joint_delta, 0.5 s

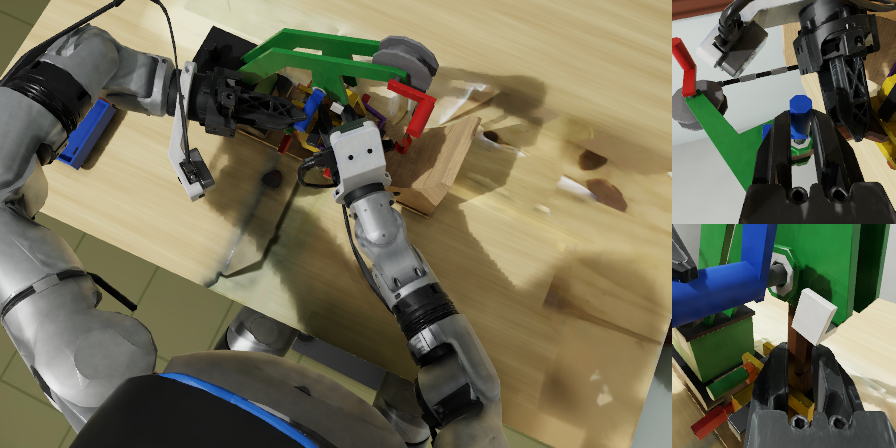R joints -39 -1 53 33 30 -12 -8, 354 120 124, 71 70 -3, 70 -71 3, 15. L joints -67 76 -82 29 47 -63 43, 298 135 179, 31 -92 -24, 0 25 -97, 13. Camera 107 -5 712, 19 9 -98, 43 -90 0

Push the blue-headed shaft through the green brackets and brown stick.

R500500500500500501500485 L478459501569526474523487
